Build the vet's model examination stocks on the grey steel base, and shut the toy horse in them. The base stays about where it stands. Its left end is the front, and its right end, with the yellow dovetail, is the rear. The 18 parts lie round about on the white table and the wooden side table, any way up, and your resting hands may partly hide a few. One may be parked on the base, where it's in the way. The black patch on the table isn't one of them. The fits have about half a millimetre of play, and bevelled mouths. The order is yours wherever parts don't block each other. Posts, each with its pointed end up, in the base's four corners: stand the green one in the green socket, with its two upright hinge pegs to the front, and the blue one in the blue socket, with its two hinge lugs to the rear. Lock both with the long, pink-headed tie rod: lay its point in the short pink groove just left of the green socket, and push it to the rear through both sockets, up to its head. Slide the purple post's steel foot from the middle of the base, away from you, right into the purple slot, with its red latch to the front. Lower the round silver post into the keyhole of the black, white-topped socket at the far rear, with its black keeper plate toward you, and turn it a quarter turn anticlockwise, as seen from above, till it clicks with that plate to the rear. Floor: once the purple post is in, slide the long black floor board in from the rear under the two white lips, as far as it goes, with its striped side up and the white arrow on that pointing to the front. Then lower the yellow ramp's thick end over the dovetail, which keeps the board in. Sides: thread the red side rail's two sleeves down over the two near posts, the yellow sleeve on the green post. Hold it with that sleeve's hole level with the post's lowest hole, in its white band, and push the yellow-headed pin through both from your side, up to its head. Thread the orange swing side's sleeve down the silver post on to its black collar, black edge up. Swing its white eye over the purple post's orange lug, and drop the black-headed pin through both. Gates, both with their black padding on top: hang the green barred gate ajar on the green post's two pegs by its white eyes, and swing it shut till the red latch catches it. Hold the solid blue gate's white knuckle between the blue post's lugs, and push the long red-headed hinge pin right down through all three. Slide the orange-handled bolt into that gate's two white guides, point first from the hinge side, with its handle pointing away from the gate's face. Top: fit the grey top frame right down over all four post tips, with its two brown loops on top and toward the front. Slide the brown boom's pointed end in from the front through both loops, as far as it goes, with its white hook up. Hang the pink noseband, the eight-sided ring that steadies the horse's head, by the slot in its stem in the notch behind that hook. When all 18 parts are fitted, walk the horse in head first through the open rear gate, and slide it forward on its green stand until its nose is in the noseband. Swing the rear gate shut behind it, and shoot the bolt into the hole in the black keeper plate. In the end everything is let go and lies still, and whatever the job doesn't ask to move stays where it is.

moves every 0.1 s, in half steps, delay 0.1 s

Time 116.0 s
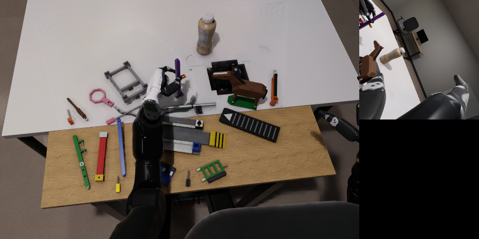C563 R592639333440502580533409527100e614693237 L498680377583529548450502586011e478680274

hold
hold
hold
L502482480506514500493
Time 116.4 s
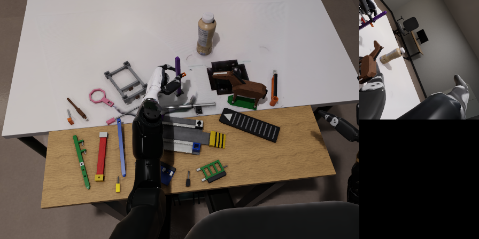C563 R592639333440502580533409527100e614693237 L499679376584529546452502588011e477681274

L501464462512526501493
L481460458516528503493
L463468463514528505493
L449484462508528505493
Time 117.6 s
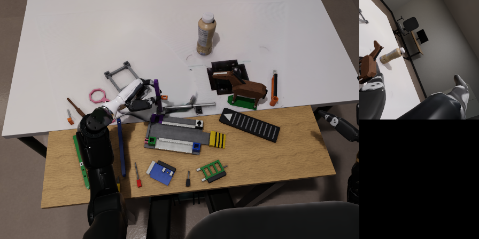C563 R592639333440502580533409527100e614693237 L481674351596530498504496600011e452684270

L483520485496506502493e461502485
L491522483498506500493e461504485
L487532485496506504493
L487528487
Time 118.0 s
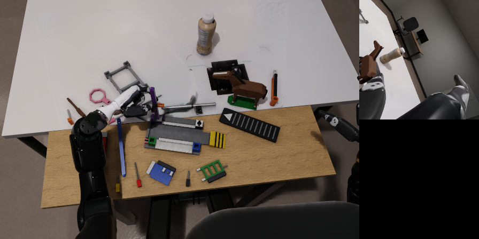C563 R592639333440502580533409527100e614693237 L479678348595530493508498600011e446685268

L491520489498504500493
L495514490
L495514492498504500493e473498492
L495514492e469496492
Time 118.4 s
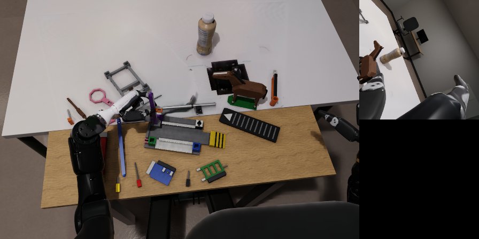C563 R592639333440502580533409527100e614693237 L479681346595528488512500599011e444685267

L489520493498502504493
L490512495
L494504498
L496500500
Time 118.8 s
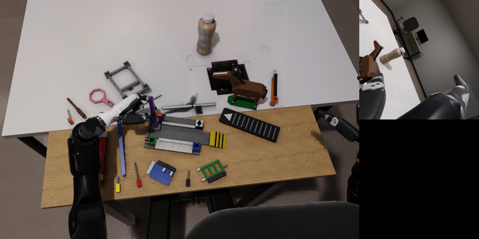C563 R592639333440502580533409527100e614693237 L478684345595530488513501599011e441685266

L496500500
L496498500
L496498500
hold
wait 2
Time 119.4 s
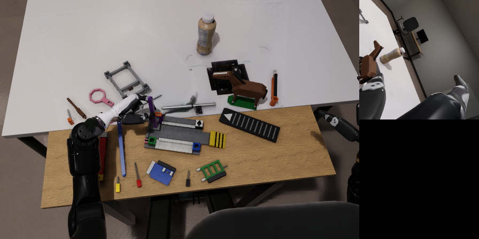C563 R592639333440502580533409527100e614693237 L478683345595530488513500599011e441685266

hold
L498506500500504500493
L498512500500506500493
L498514500
L500506500
Le488494501
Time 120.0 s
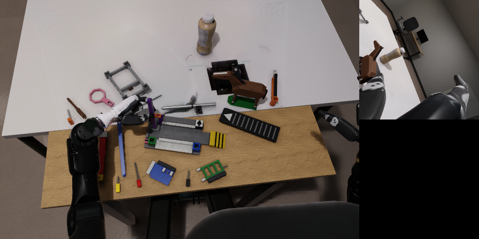C563 R592639333440502580533409527100e614693237 L478685345595529485515500599011e440684266

Le488494501
L496504502
hold
hold
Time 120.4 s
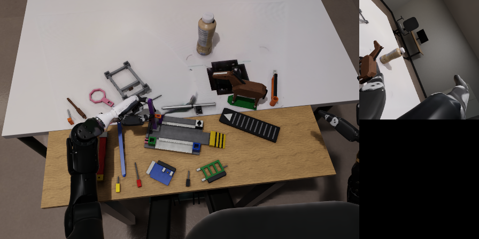C563 R592639333440502580533409527100e614693237 L478686344594530485516501599011e439684266

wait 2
L502502502500502500493
L502504504498504500493
L502504502
L500504502
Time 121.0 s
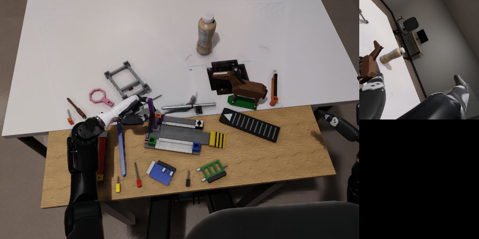C563 R592639333440502580533409527100e614693237 L478686345594529484516501599011e439683267

L500504500
L500504500e486494499
L500504500e484494499
L496508500
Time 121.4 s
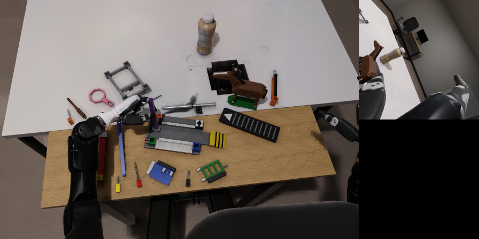C563 R592639333440502580533409527100e614693237 L478687345594529483517502599011e438683267

L498506502
L500506502
L500506500
L500500500
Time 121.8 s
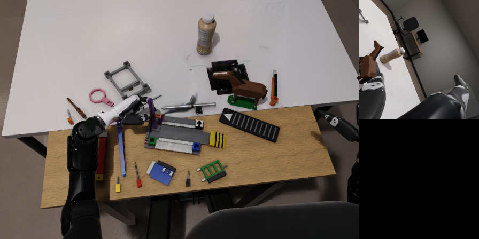C563 R592639333440502580533409527100e614693237 L478687346594529483517501599011e437682267

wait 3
L500502502
L502502506
L501500508
L501500508
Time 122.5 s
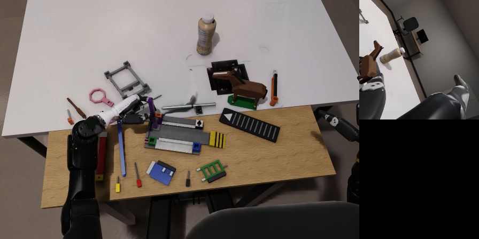C563 R592639333440502580533409527100e614693237 L478687347594529483517502599011e437681268

L503500510
L505500512
L505500514
L503500516
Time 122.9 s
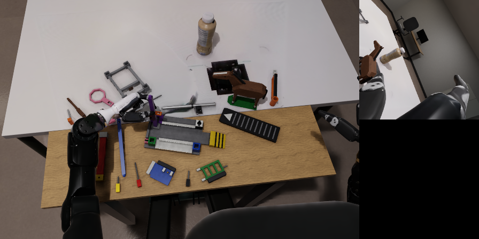C563 R592639333440502580533409527100e614693237 L478687349594529483517502598011e438679270

L503500514
L503500514
L503500514
L500500500
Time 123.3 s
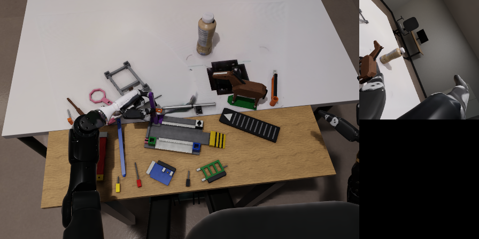C563 R592639333440502580533409527100e614693237 L478687351594529483518502598011e438678272

L500500500
hold
hold
hold
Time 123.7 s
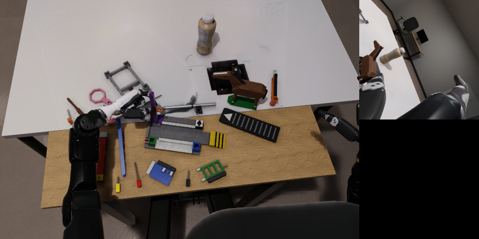C563 R592639333440502580533409527100e614693237 L478687351594530483517501598011e438678272

L500502498
L502502496504500500493
L502502496
hold
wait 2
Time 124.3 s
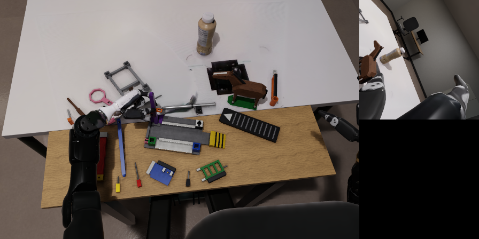C563 R592639333440502580533409527100e614693237 L478687351594530484517500599011e438678272

L500502500
hold
L502500504
L501500508
L501500510
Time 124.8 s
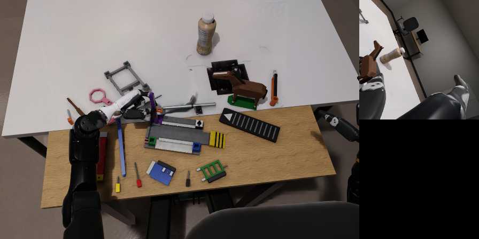C563 R592639333440502580533409527100e614693237 L478687351594530483518500598011e438678272

L500500500
L500500500
hold
hold
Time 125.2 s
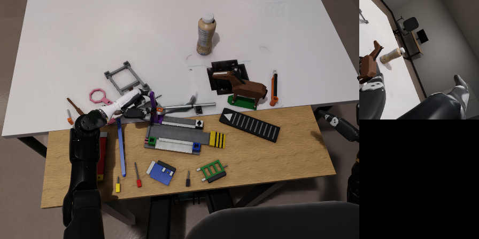C563 R592639333440502580533409527100e614693237 L479687351594530483517500598011e439678273

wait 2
L500500504
L500500506
L501500508
L500500500
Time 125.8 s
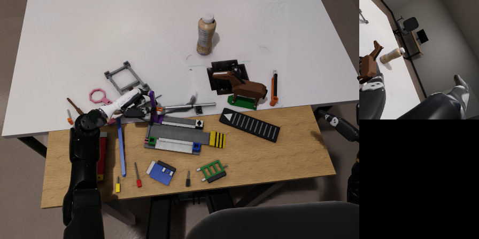C563 R592639333440502580533409527100e614693237 L479687352594530483517500598011e439677273

L500500500
hold
hold
hold
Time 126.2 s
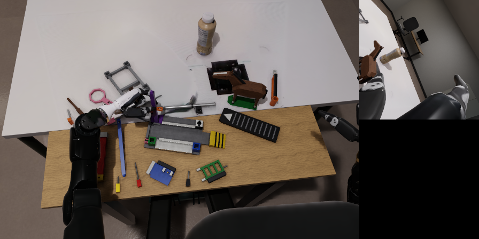C563 R592639333440502580533409527100e614693237 L479687352594530483517500598011e439677273

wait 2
L500500502
L500500506
L501500508
L500500500
L500500500
hold
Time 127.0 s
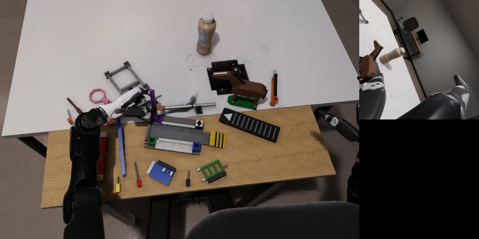C563 R592639333440502580533409527100e614693237 L479687352594530483518500598011e439676274

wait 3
L500500502
L502500504
L502500506
L500500500
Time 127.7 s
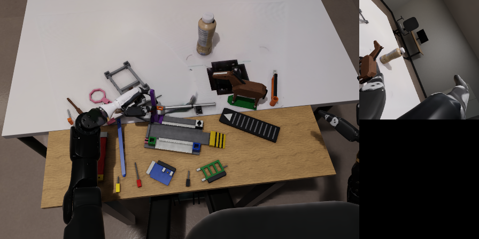C563 R592639333440502580533409527100e614693237 L479687353594530483518500598011e439676274

hold
hold
hold
hold
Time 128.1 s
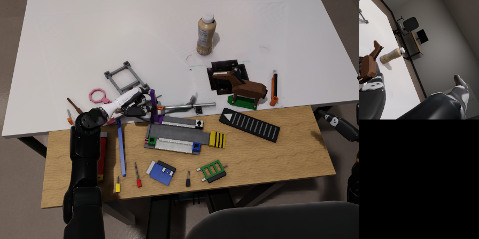C563 R592639333440502580533409527100e614693237 L479687353594530483517500598012e439676274

L500500500498500500525
L500500502500500500525
L500500500500500500516
L500500500500500500505
hold
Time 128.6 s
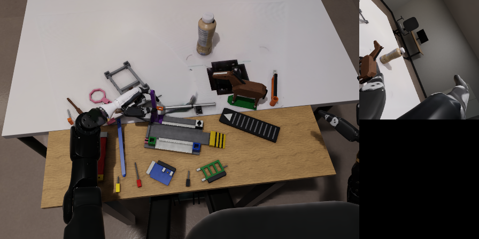C563 R592639333440502580533409527100e614693237 L479687353594530484517500599026e439676274

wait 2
L490496501
L480494502
L478492504
L484492505
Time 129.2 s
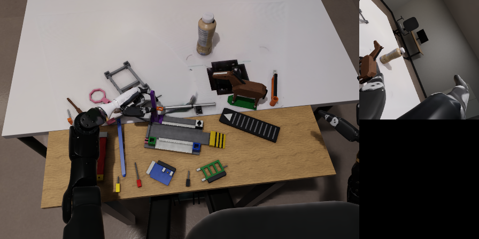C563 R592639333440502580533409527100e614693237 L477687353594530484517500599026e439675275

L488492503
L488492501
L484492503
L482494503
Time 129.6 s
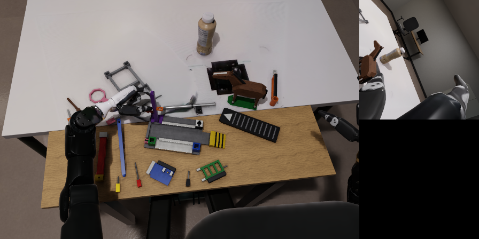C563 R592639333440502580533409527100e614693237 L474686354594530484517500599026e437674275

L484492503
L490494503
L494496502e488490503
L498496500e490492501
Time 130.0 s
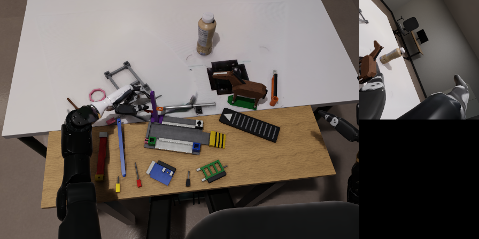C563 R592639333440502580533409527100e614693237 L473686354594529483517500598026e436672276

L496502500
hold
hold
hold
L479488518502490498521
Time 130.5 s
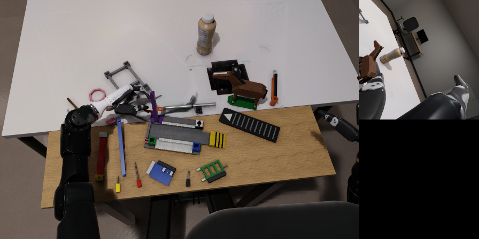C563 R592639333440502580533409527100e614693237 L472685354594530484516500599030e435671276

L457476537504480494521
L455474535504480494511
L445460534502482504505
L433446537499480514500
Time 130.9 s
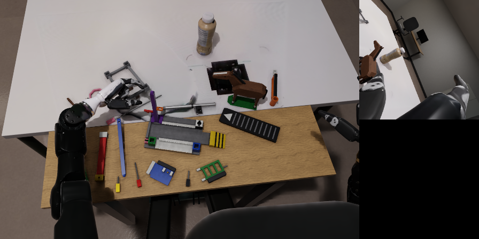C563 R592639333440502580533409527100e614693237 L463681361595530497503500600044e431667277

L421424534500482524500
L422414524500486528500
L433426513496486532500
L444440504495486534500
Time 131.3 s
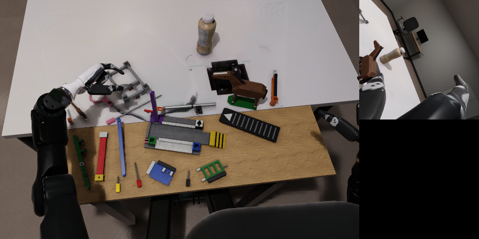C563 R592639333440502580533409527100e614693237 L449668365589545506493501600044e425661278

L470484494495488534500
L491520489495486534500
L516554481496490526500
L530570476497494518500
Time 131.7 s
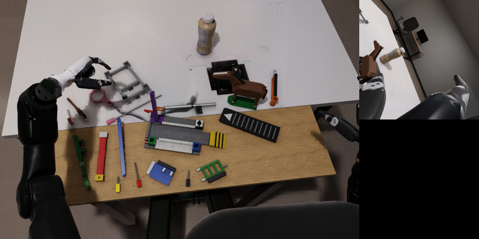C563 R592639333440502580533409527100e614693237 L445667364575564513483500599044e421660275

L534574477497496514500
L540572473497498512500
L544570471499500510500
L542566471499500508500
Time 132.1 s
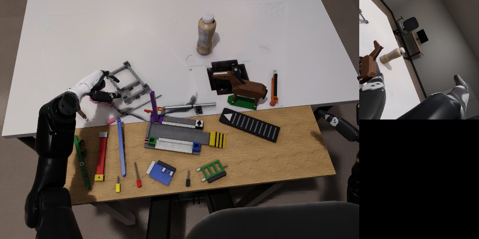C563 R592639333440502580533409527100e614693237 L453681359568572515480498598044e424671270

L544568471500496506500e542566471
L546568472502494504500e555572468
L554564470502496498500
L554566474502494500500
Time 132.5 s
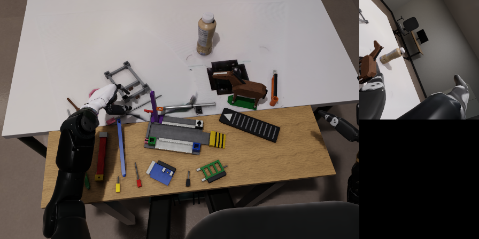C563 R592639333440502580533409527100e614693237 L460691356564574519477495597044e431680265

L548562480504490500500
L546558481504490498500e573558466
L537544483e570548473
L539536491501496492500
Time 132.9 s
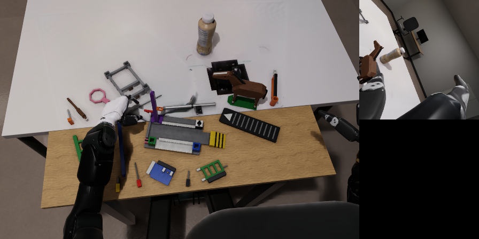C563 R592639333440502580533409527100e614693237 L466701353561575526471491595044e440689260

L530530500504494496500
L524528502504494498500
L522526500502496498500e557520488
L518522499500496498500e561518491
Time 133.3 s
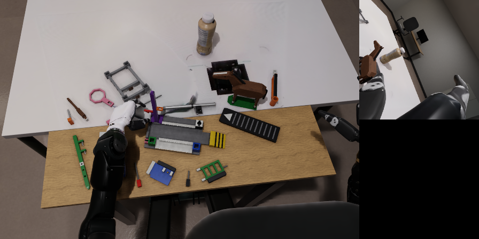C563 R592639333440502580533409527100e614693237 L469705354559574533466486593044e449693257

L524518498499496492500
L518518497500496496500
L512516501
L512516501502496498500e542508495
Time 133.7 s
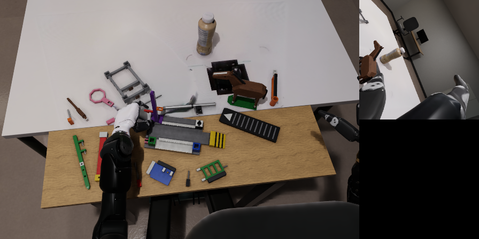C563 R592639333440502580533409527100e614693237 L471708354559573535464486592044e457695256

L510512499e546506496
L516508497
L508504497
L502502498
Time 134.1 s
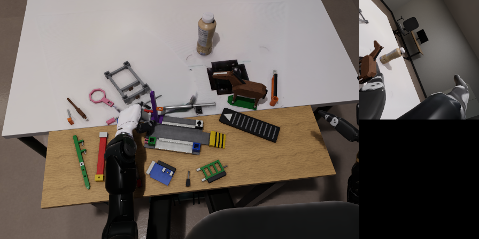C563 R592639333440502580533409527100e614693237 L473709354560572536463485592044e461696256

hold
L502504498
hold
L502504500
L502504502
L504502506
L503500508e519494510
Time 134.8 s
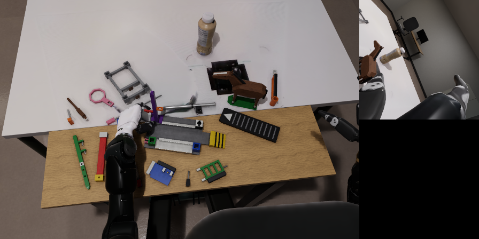C563 R592639333440502580533409527100e614693237 L473710354560572535463487592044e461696256

L503498510e521494512
L500500500500500500500
L500500500
hold
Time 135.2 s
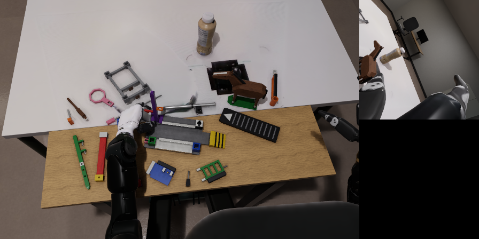C563 R592639333440502580533409527100e614693237 L473710355560573535463486592044e463696256

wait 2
L500496504500498498500
L499492508
L501492508
L501494510
L499494512
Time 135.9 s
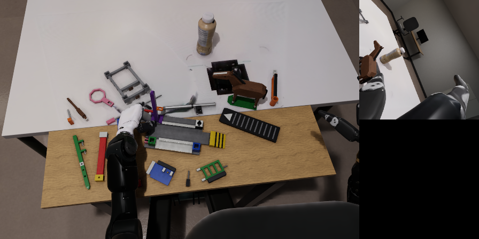C563 R592639333440502580533409527100e614693237 L474710356560572534463487592044e463695257

L499498510
L500500500
L500500500
hold
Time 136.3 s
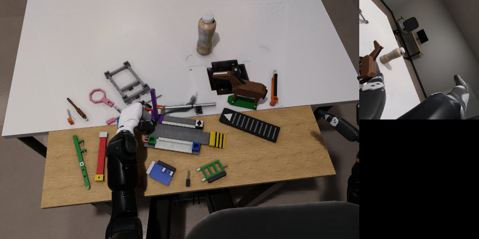C563 R592639333440502580533409527100e614693237 L474710356560572534463487592045e463695258

hold
L500500494
L499500490
L497502486
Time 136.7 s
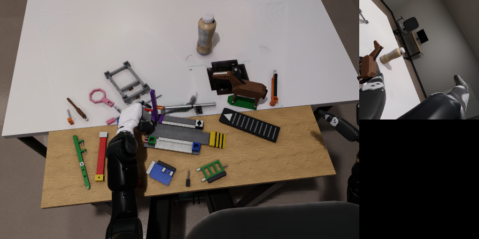C563 R592639333440502580533409527100e614693237 L473710355560572535463486592045e463695257

L497502484
L499502482
L501504488
L502504494e512500499
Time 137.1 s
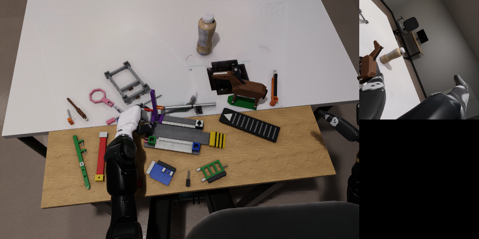C563 R592639333440502580533409527100e614693237 L473710353560572536463486592045e464697255

Le512498503
L504498500
hold
hold
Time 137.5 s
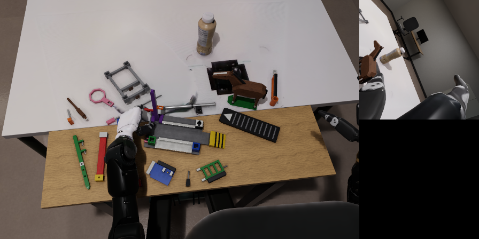C563 R592639333440502580533409527100e614693237 L473710353559572535462487592045e464697255

hold
L490458501502502504532
L478414504503502508532
L471382508509500509515
L474378504511500509500
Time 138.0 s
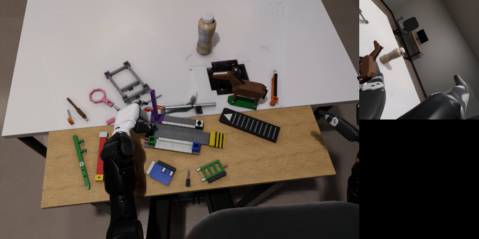C563 R592639333440502580533409527100e614693237 L470695352558574535465484592074e463694258

L484380497511500509500e509476537
L493380491511500507500e517474539
L515378487514506501500
L525382484512508503500
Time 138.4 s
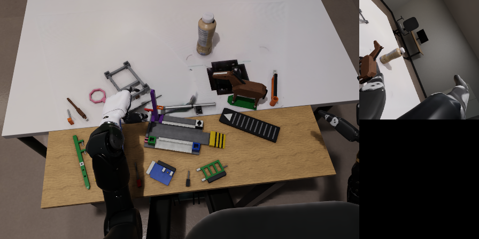C563 R592639333440502580533409527100e614693237 L470674349555575537468478592074e463689266

L543394487510512505500
L565402493510516507500e530456551
L574438506503518508500e541460541
L581468516502520506500
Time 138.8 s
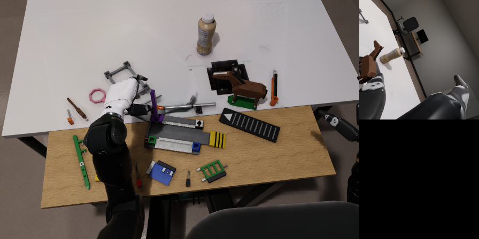C563 R592639333440502580533409527100e614693237 L479660348555576535477473594074e466684272

L577488518497518508500
L573506514495514510500
L575516510495514514500
L576524506493516513500
